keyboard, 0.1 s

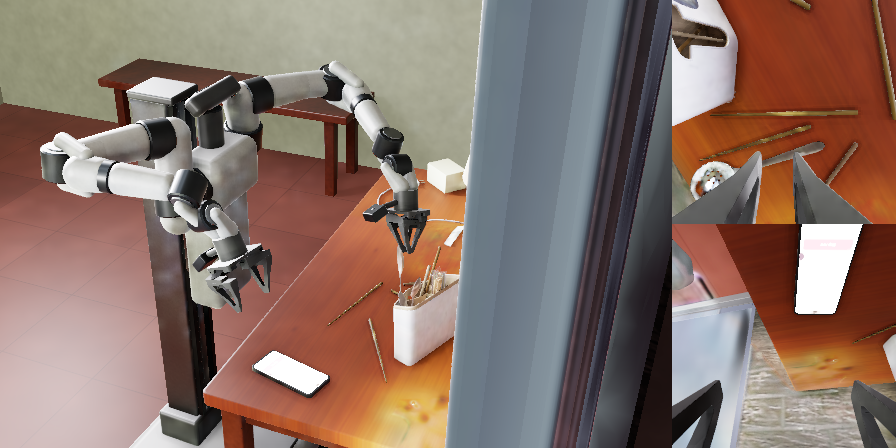R -167 925 1370, 35 91 -24, 58 0 82, 80. L 165 986 1662, 4 93 -36, -54 33 77, 20. Base. Camera 1133, 0 49 87, 100 0 0

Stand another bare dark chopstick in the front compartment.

L> f9 w8 i4 e2 l4 z2
